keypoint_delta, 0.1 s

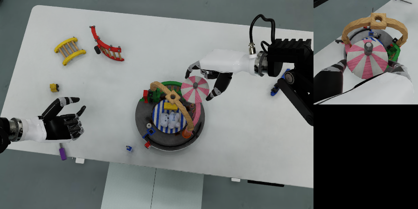R 105 600 228, -49 75 -44, -67 0 74, 72, tips -26 118 206, -29 201 209, -39 127 163, -60 130 156, -82 134 150. L -222 625 193, 60 12 79, 11 97 -23, 36, tips 28 111 189, 30 183 200, 37 127 148, 58 132 142, 80 136 135. Camera 773, -1 96 29, 100 1 0

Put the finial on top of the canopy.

R481520497469493525526494459i500500500m500500500 L500500500500505499499496501t500501500i500499500m500500500
